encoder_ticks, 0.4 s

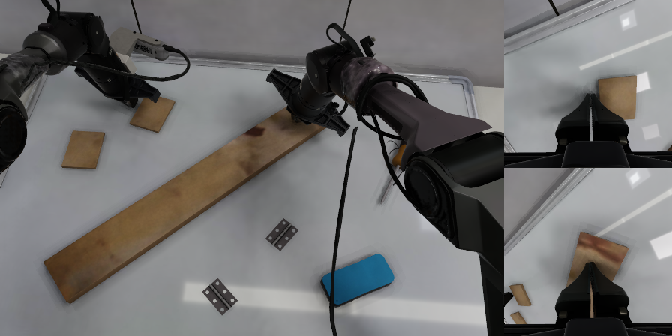R joints 25 137 -109 -3 44 58, 502 -81 42, 31 13 -94, -49 -82 -28, 0. L joints -4 140 -110 -4 52 16, 529 247 27, 20 -8 -98, -33 -94 1, 0. Camera 10 -23 704, 49 3 -87, 6 -100 0
2335,3606,813,2015,2551,2713,0,1997,3638,791,2003,2638,2228,0

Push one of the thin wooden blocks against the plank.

2340,3624,816,2022,2559,2715,0,1997,3636,799,2001,2624,2234,0
